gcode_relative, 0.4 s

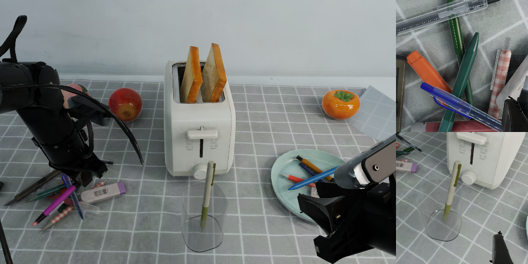R 261 -130 195, 71 44 -55, 53 -84 2, 27. L 404 218 61, 12 -8 -99, -51 -86 1, 9. Camera 16 29 525, 74 -3 -67, -1 -100 3

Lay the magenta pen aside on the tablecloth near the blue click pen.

T1 G91 G1 X0.0 Y0.0 Z0.0 A0.0 B0.0 C0.0 S28.1
T2 G91 G1 X-40.6 Y-21.5 Z-1.1 A0.2 B0.3 C-8.0 S4.4
